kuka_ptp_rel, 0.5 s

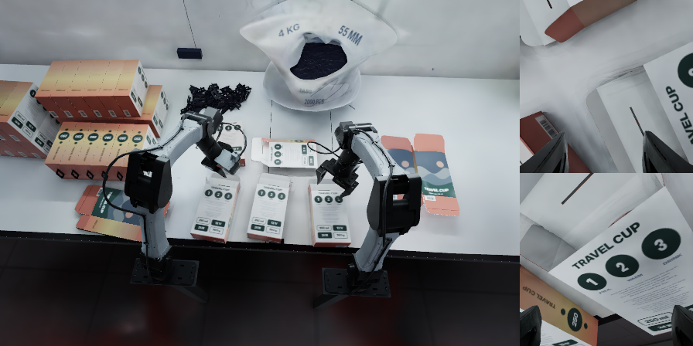R joints 8 105 84 -81 -14 45, 280 -226 113, -23 21 -95, -62 -79 -2, 84. L joints -18 115 93 -68 25 106, 344 130 100, -12 -40 -91, -84 53 -12, 49. Camera -171 -16 987, 49 3 -87, 5 -100 -1

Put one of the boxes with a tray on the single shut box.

R: PTP_REL {A1 -11.19, A2 -8.11, A3 -10.29, A4 2.08, A5 -3.76, A6 8.02}
R: GRIP(84.1)
L: PTP_REL {A1 -7.46, A2 8.00, A3 12.42, A4 -4.20, A5 -0.06, A6 0.17}
L: GRIP(48.1)
